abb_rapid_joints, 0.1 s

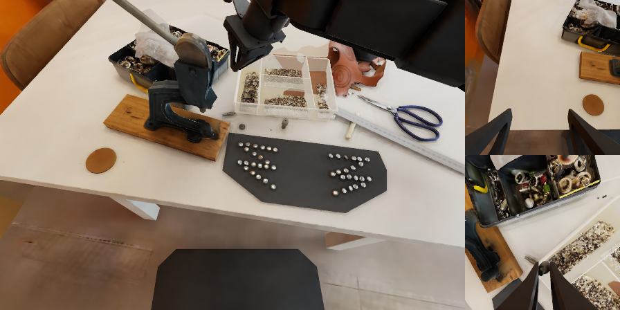R joints -76 21 78 -94 -86 -31 72, 597 11 103, 15 36 -92, 63 -75 -19, 12. L joints -31 -57 54 123 77 -3 -72, 410 450 179, 73 -13 -67, -17 -99 1, 64. Torso joints 140. Base. Camera 218 23 383, 50 0 -87, 0 -100 0
T_ROB_R: MoveAbsJ [-75.9,20.9,78.1,-93.7,-85.6,-31.3,71.7], vmax, fine, tool0;
T_ROB_R: g_MoveTo 12.4;
T_ROB_L: MoveAbsJ [-31.1,-57.4,54.1,123.2,76.6,-2.7,-71.7], vmax, fine, tool0;
T_ROB_L: g_MoveTo 64.2;
Set_torso [140.0];
Set_base [0.0,0.0,0.0];

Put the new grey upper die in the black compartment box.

T_ROB_R: MoveAbsJ [-77.0,16.2,78.9,-87.1,-85.6,-29.2,71.8], vmax, fine, tool0;
T_ROB_R: g_MoveTo 6.7;
T_ROB_L: g_MoveTo 64.1;
Set_base [0.0,0.2,0.0];
